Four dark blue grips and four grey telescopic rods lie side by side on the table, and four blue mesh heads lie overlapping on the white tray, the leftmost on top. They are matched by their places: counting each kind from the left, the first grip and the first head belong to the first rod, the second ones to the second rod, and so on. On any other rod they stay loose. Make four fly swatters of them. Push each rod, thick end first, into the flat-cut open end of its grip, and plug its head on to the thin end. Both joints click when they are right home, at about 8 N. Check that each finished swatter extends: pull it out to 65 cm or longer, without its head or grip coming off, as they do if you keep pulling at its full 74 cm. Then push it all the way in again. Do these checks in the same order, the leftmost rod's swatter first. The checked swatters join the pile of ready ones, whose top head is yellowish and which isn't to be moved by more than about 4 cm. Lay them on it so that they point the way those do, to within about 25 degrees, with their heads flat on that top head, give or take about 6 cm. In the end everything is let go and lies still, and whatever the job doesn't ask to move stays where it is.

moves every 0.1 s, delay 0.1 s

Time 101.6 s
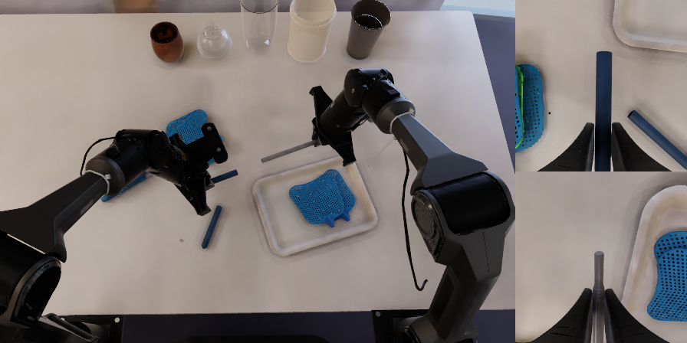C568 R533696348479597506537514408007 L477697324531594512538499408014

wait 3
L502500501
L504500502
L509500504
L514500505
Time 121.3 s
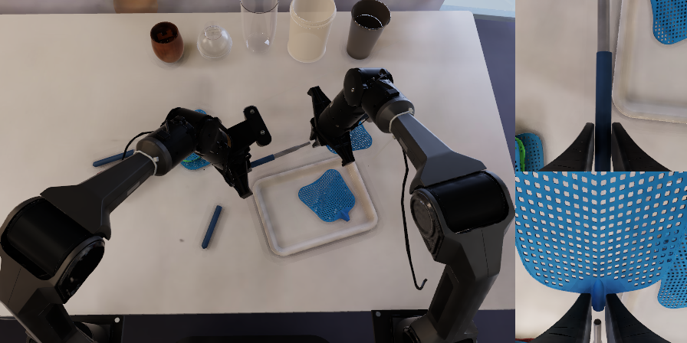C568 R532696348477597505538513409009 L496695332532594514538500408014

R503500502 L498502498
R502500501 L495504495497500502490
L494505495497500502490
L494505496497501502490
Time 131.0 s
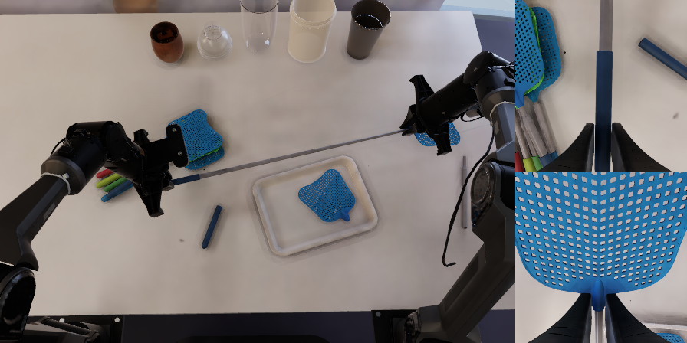C568 R580696354472596506524512404009 L458693322524597508526502403014

R510501501 L487505491497499503490
R510501501 L488505492497500503490
R510501501 L488505492497500503490
R509501501 L490504493497500502490
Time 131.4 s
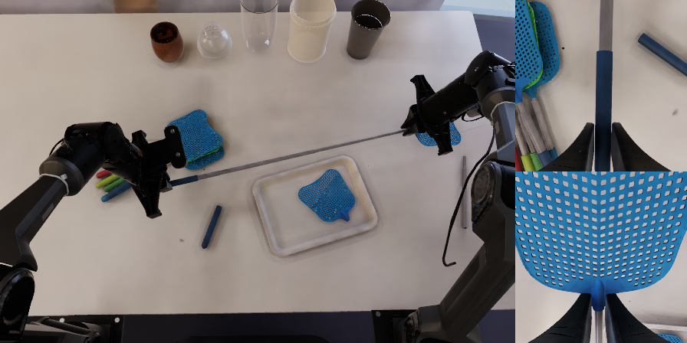C568 R581696354473596505524512404009 L456693321523597507526501403014

R506501501 L494503495
R503500502 L497501498
hold
hold
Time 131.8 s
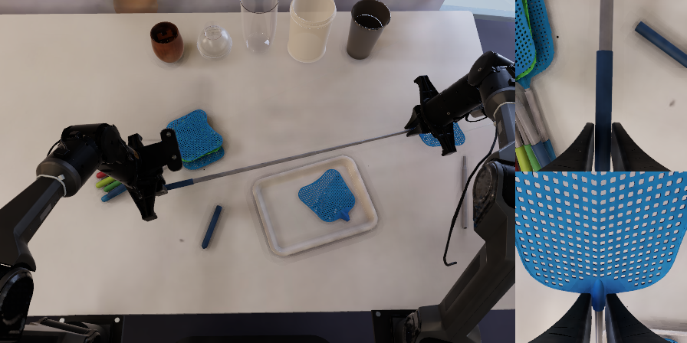C568 R583696354474596506524512404009 L455694320522597506526500403014

hold
hold
R496499502502501499492 L506499501500500502490
R491498502502502499492 L511499502499500503490
R477498502502501499492 L525499505499498502490
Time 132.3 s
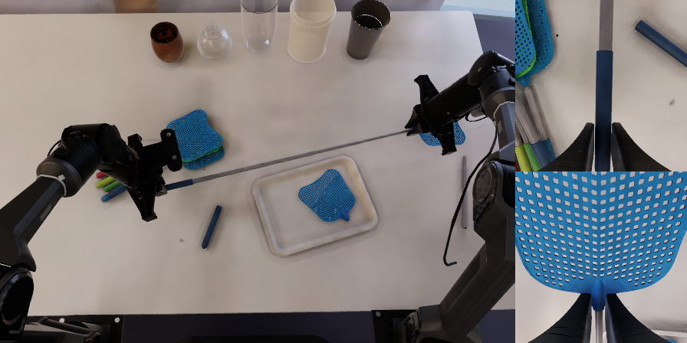C568 R583696355475596507524513404009 L455694320520598505527500404014

R463497500501499500492 L537499508
R447497497499497501492 L550500511501497499490
R432498492497495504492 L561498515502497497490
R425499488496494505492 L567497517503496496490
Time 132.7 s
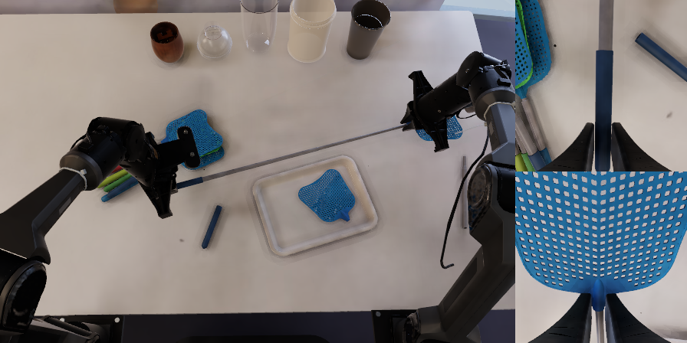C568 R577696357480597511525516405009 L463695322514599503530499405014

R425500486496495505492 L569496518503496495490
R426500484496495505492 L570496519503496495490
R426499483496495505492 L570496520502496495490
R427499481496495504492 L570496520502496494490
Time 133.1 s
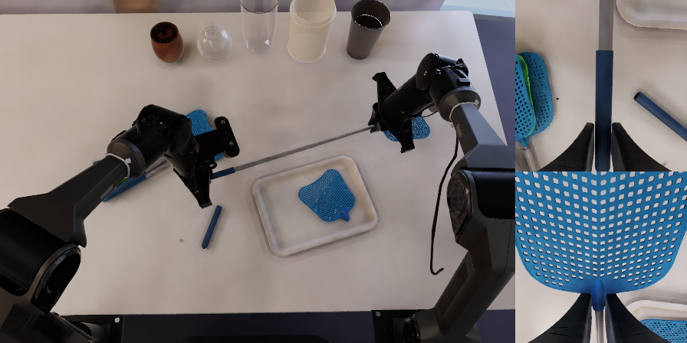C568 R559696356479597510530516406009 L479695327513599505533500406014

R428498479496495504492 L570496520502496494490
R432498478496495504492 L567496519503496494490
R436498477496495504492 L564496518503496494490
R448499479496496504492 L553496513502497494490
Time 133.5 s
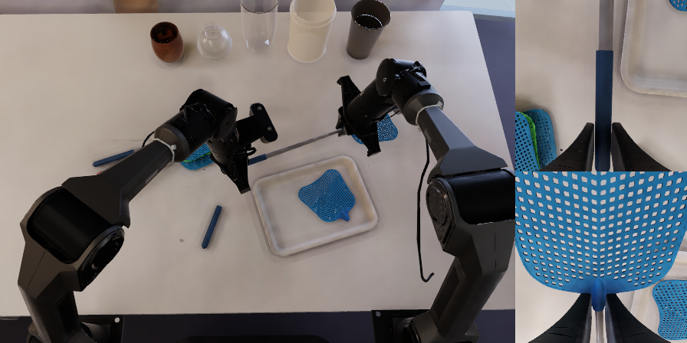C568 R543696353478597509533516407009 L495696334512599506537501407014

R458498480496497503492 L544496510502498493490
R469498482495498503492 L534495506502499493490
R474498483495498504492 L530494504503499492490
R478498484495498504492 L527494503503499492490
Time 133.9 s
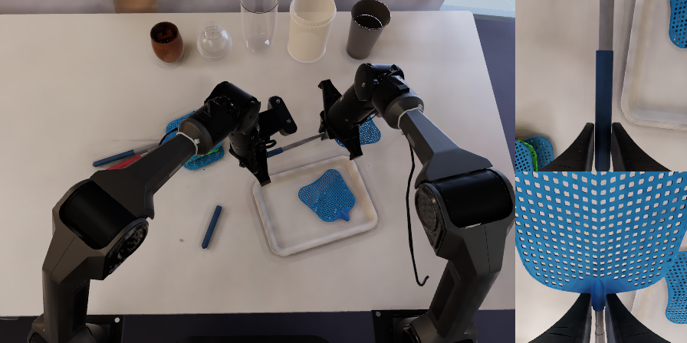C568 R537696352477597508535516408009 L500696336512599506539501408014

R479498484496498504492 L525494502503500492490
R479498484496498504492 L525494502503500492490
R479498484495498503492 L524494502503500492490
R479498484495499503492 L524494502503500492490
R479498484495499504492 L524494502503500492490
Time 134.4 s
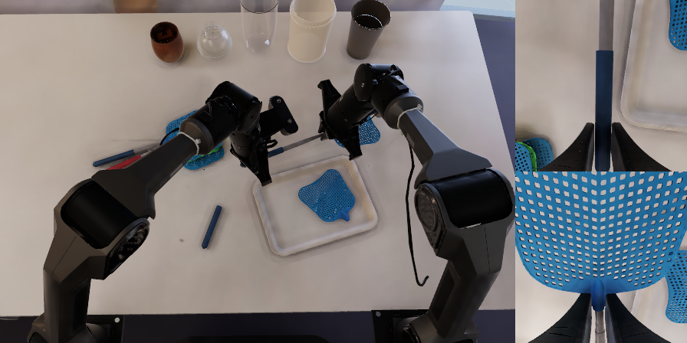C568 R536696352477597508535516408009 L501696336512599506539501408014

R483498486496499503492 L523494502503500493490
R489499490497499502492 L518495502503500494490
R495501494 L511496501502500496490
R497501496 L507496502502500497490
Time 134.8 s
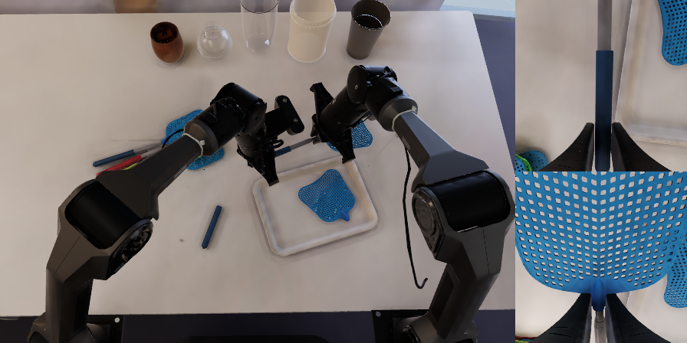C568 R533695349475597506535515408009 L504696336515599507539501408014

R497501496 L507497502502500497490
R497501496 L506497502
R497501497 L506497502
R497501497 L506497502
R497501497 L506497502
R497501497 L506497502
R497501497 L505497502
R497501497 L505497502
R497501497 L505497502
R497501497 L505497502
R497501497 L505497502
R496501497499499501518 L505497502
R497501497499499501518 L505497502
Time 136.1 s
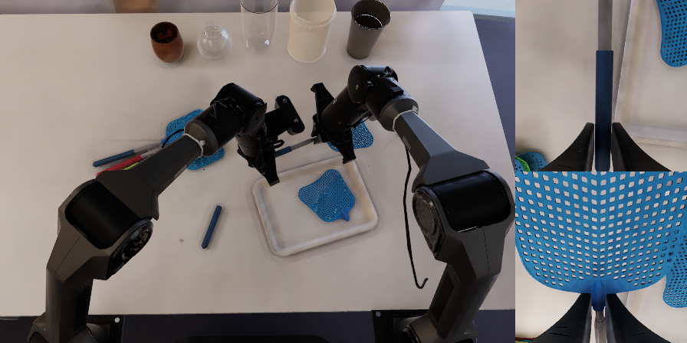C568 R533695349475597506535514407012 L505696336516598507539500408014

R497501497499499501513 L505497502
R508501504 L491501498498500504490
R514501509503502497500 L483504497496500506490
R513501509503502497500 L484504497496500506490
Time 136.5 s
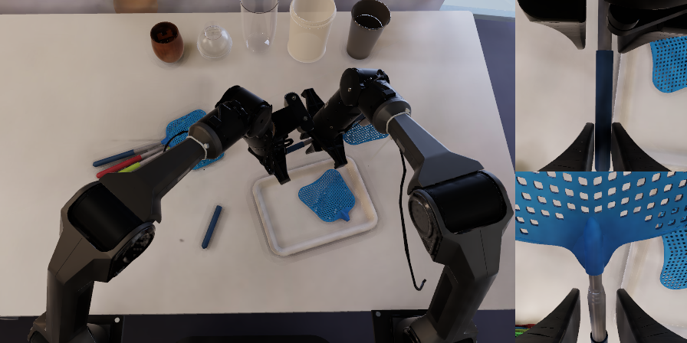C568 R528695346472596502536512407025 L510694337522597511539502408014

R511490508503501497500 L485508497496500506490
R508478507503501497500 L487512498497500506490
R514476505503498497500 L483511499497500504490
R521479502502496496500 L476510500497500503490
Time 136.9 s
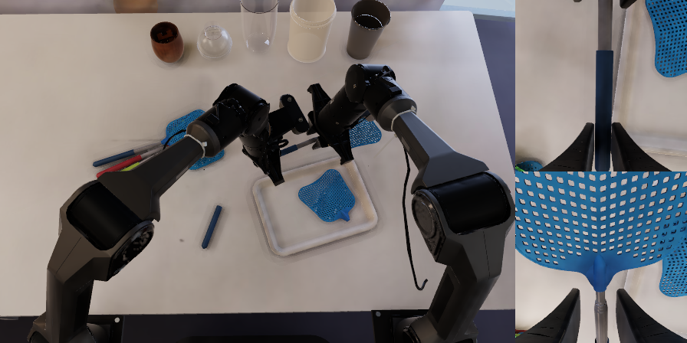C568 R532691348475597505536514408025 L507695336518598508539501408014

R537489498503490494500 L453510500497500501490
R548496495503484491500 L437506501498500498490
R555501492504480489500 L425503502499499495490
R557504490503479488500 L421502504499499494490
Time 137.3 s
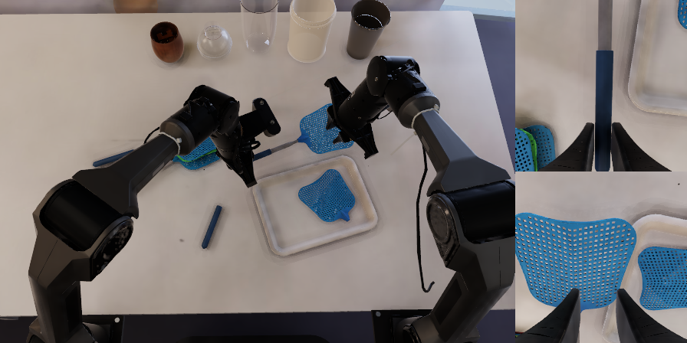C568 R545688348481598506548515413025 L488698336517598504540497408014

R557504489503479488500 L419503503499499494490
R557503491504479489500 L419503502499500494490
R558503491504479489500 L419503501499500495490
R559504493505478489500 L419503501498500495490
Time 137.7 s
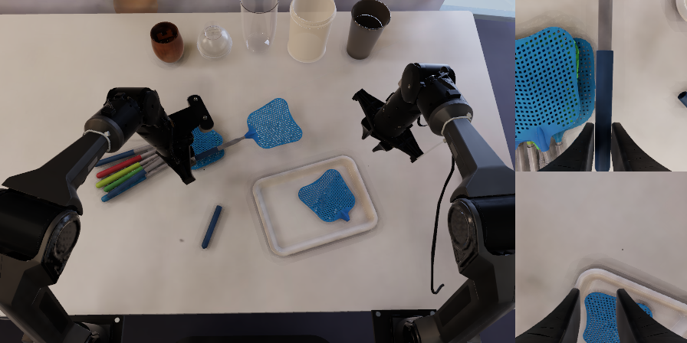C568 R564690343491599505567510426025 L460698337523597503542492410014

R562509493502477492500 L419504500498500495490
R565515493500476494500 L419504497497501494490
R567520492497475497505 L427511495496501495490
R568525491495474498505 L436519494495501495490
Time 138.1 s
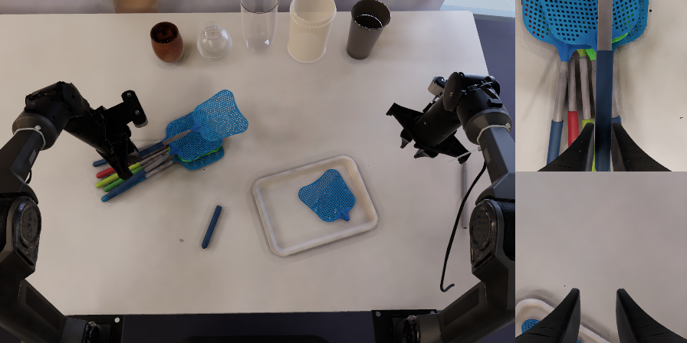C568 R585692340496600505583506445027 L432699338528596504544491410014

R568527490493473498505 L460527495496501496490
R568526492494473498500 L481531496497502496490
R562522493494476499500 L496526497498502497490
R555520492494478499500 L502521497
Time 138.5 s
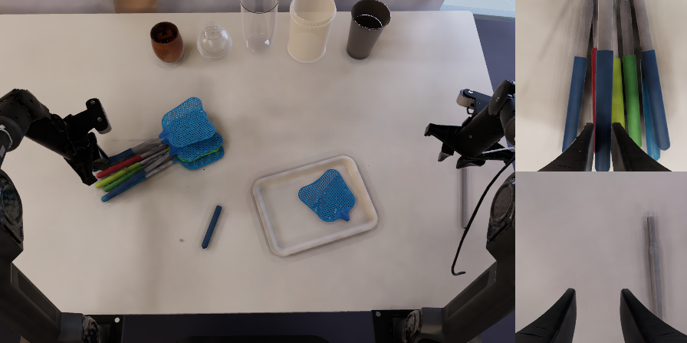C568 R607701337497600498595502469031 L421706338531595501542487410014

R534513495496485500500 L503514497
R516507498497491500500 L503509496
R504503500499496500500 L503507496
R501502501 L503506496
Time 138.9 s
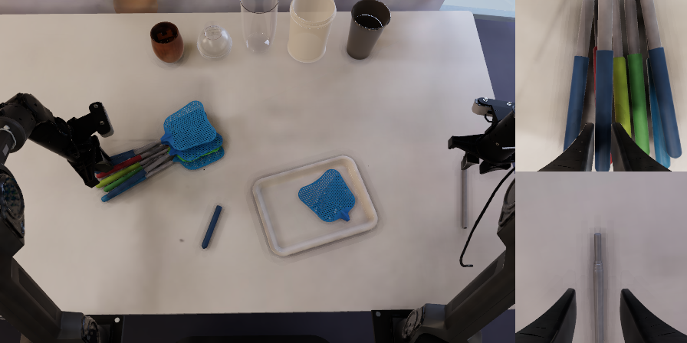C568 R616704335498600495598501480031 L421708338531595501542488410014

R500502501 L503506496
R500502501 L503506495
R500502501 L502505496
R500502501 L501504497
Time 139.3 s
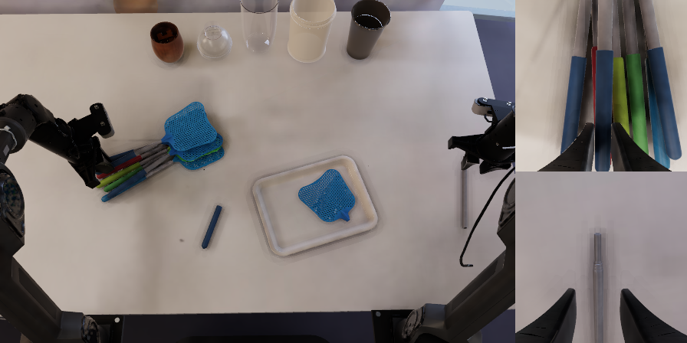C568 R616704335498600494598501481031 L422709337532595500542487410014

L501503498
L501502498
L500502499
hold
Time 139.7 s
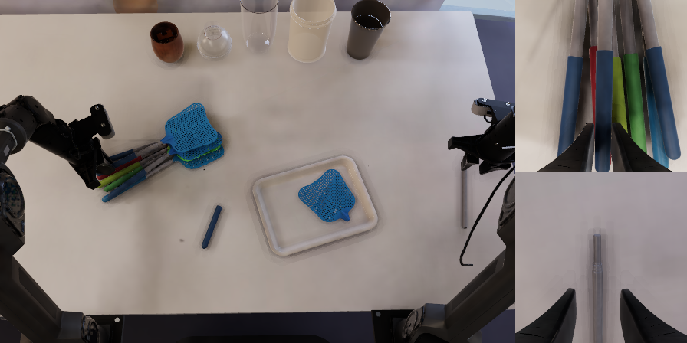C568 R616704335498600494598501481031 L422709337532595500542486410014

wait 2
L500501499500500500514
L500501499500500500510
L500501499500500500508
L499498502
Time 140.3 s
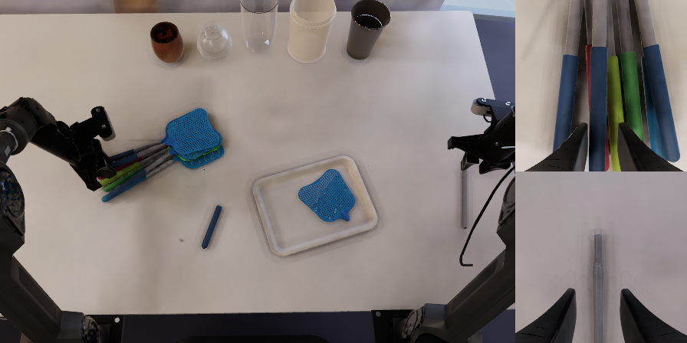C568 R616704336498600494598501481031 L422711336533595499542485410023

L499496503
L500497502
L500492502
L500487502
L502473501500498502500
L505461499500497503500
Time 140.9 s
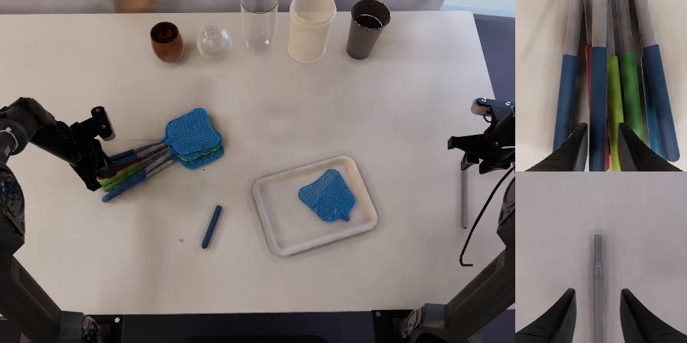C568 R616704336498600494598501481031 L422709337532595500542485411023

L521472488496488511500
L537489478492481519500
L550503470495474523500
L552509469500470525500
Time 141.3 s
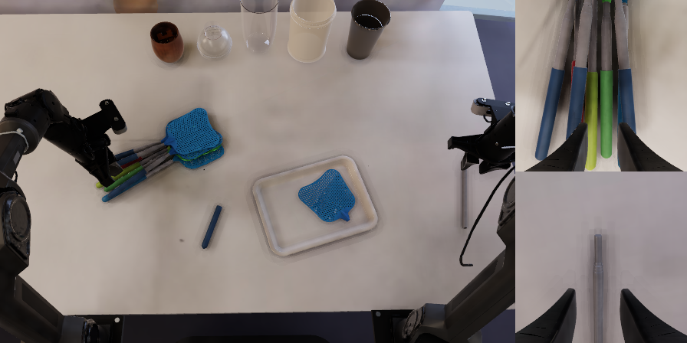C568 R616704336498600494598501481031 L432703331517599496558487420023

L555505469511468520506
L558501469519467516506
L562498465524470504506
L565497462527473495500
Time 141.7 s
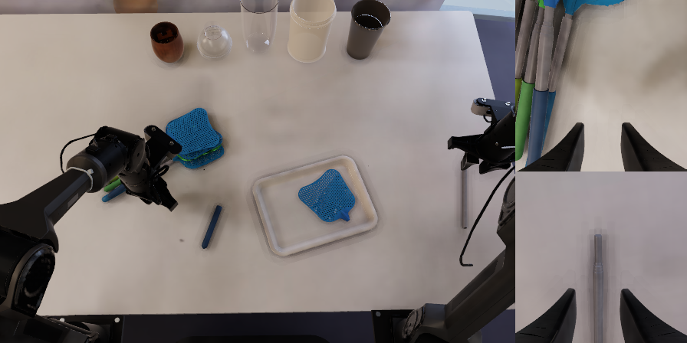C568 R616704336498600494598501481031 L451705319493599511581512443030

L563499457523478485500
L561501454519482479500
L548501462513487480500
L536500472509491483500
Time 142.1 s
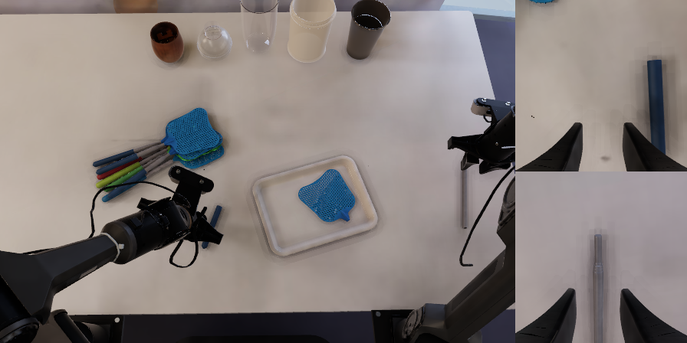C568 R616704336498600494598501481031 L470706304502595532593510465031

L521498486506496489500
L511497495503498494500
L506496500502500497500
L503496501
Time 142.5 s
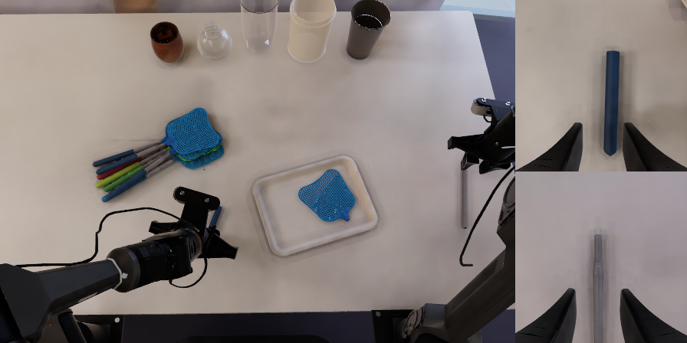C568 R616704336498600494598501481031 L474707301507593536595504470031

L503496501
L503496501
L503497500
L502498500
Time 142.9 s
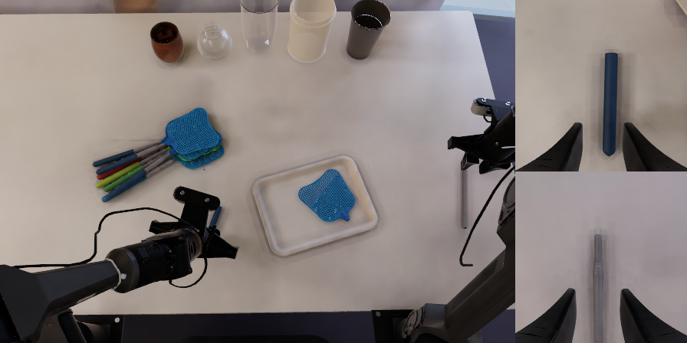C568 R616704336498600494598501481031 L475706301508593537595504469031

hold
hold
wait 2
R500503500498500500500 L501504499
R500507500496500501500 L501507498
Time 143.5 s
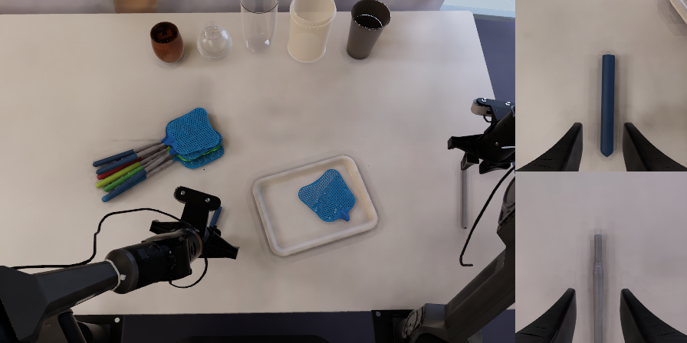C568 R616704336498600494598501481031 L475706301509592538595503469031

R500513500494501501500 L502514497500501499500
R499518499492501502500 L501521496
R499518498494501501500 L500523496
R499516497496501501500 L500521498
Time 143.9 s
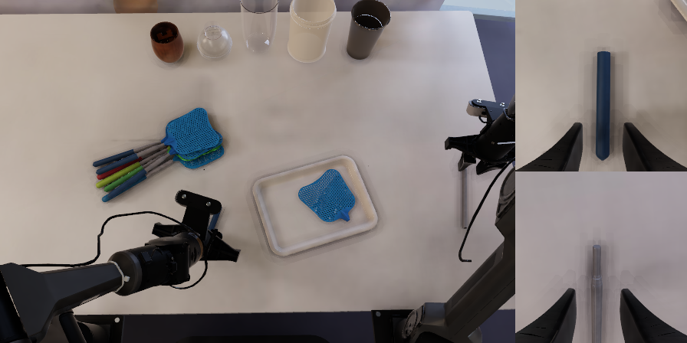C568 R616710336497599488598501482031 L476710300511592538595502468031

R499511497 L499516499
R499508498 L499512499
R499505499 L498508499
R499504498 L498506499
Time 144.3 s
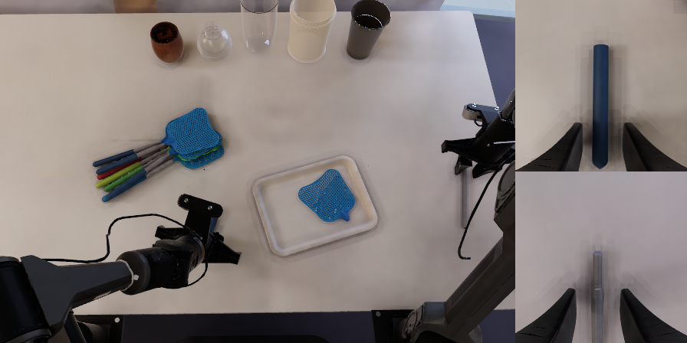C568 R616712336496599487598501482031 L477713300512591539595501468031

R499503498 L497505499
R499502498 L497505499
R499502498499501500468 L497505499499500502469
R499502498499501500468 L497504499499500502469
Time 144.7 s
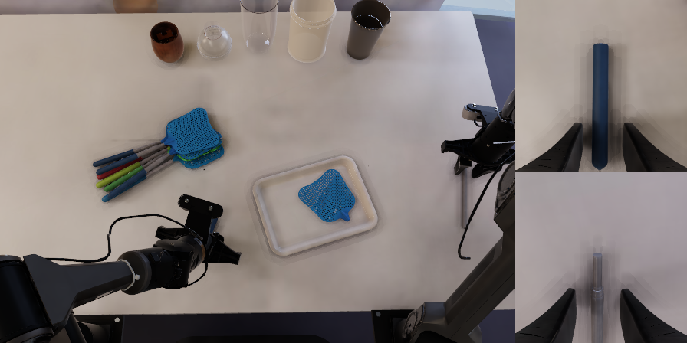C568 R616712336496599486598501482018 L476714300511592538595502468018

R499502498499501500482 L498502499499500501482
R499502498500501500493 L499502500500500501488
R499502498500501500493 L499502500500500501488
R499501499500500500493 L499501500500500501488
